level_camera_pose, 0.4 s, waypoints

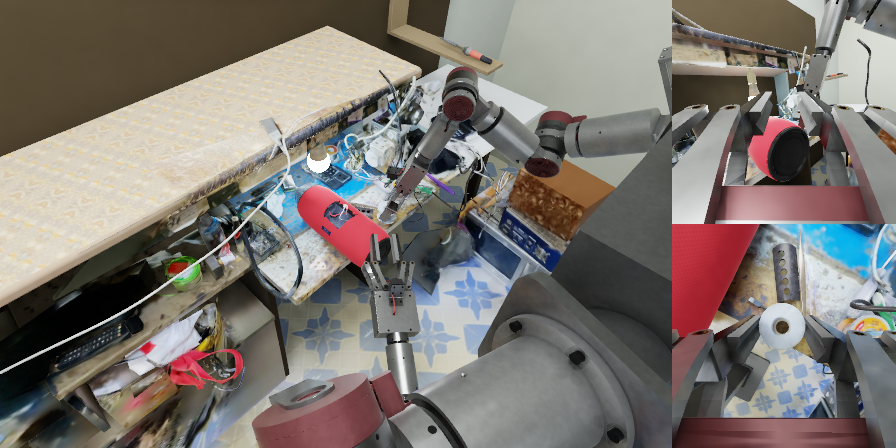R 131 799 792, -32 94 12, 33 -1 94, 48. L 101 701 598, -7 -25 97, 99 13 10, 33. Camera 845, 0 73 68, 100 0 0
R533700448468594512533499594048 L525675400493475597599513510033

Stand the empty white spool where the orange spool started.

R525677433445584503516507598036 L519667408500504600594534499066
